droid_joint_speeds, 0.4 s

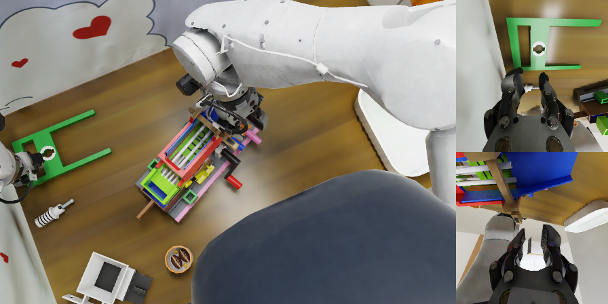R joints 42 -90 -59 -82 70 18 70, 365 -99 227, -32 -9 -94, 33 -94 -2, 33. L joints -17 -54 55 -69 -46 11 -35, 515 348 94, 19 -2 -98, 3 -100 3, 30. Camera 179 25 1030, 20 -9 -98, -42 -91 0

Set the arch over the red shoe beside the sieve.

[0.27, 0.43, -0.16, -0.59, -0.01, 0.05, -0.69, 0.72, 0.29, -0.15, 0.01, 0.43, 0.06, -0.13, 0.11, 0.69]
